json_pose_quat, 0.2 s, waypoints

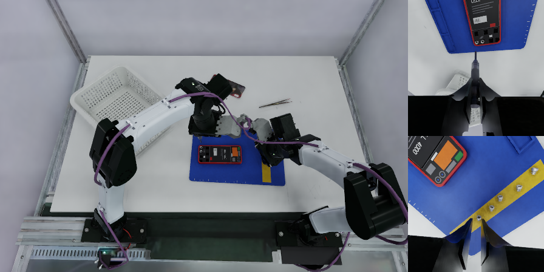R 253 -189 34, 36 33 -87, 68 -73 0, 18. L 292 44 142, 8 -17 -98, -98 16 -10, 14. Camera -157 15 946, 48 1 -88, 2 -100 -1
{"right": {"position": [0.253, -0.189, 0.034], "rotation": [0.093, -0.901, -0.352, -0.236], "gripper": 0.018}, "left": {"position": [0.292, 0.044, 0.142], "rotation": [0.025, 0.641, -0.762, 0.089], "gripper": 0.014}}

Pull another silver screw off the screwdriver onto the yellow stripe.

{"right": {"position": [0.263, -0.176, 0.057], "rotation": [0.145, -0.897, -0.318, -0.271], "gripper": 0.023}, "left": {"position": [0.288, 0.040, 0.129], "rotation": [0.027, 0.445, -0.893, 0.058], "gripper": 0.000}}
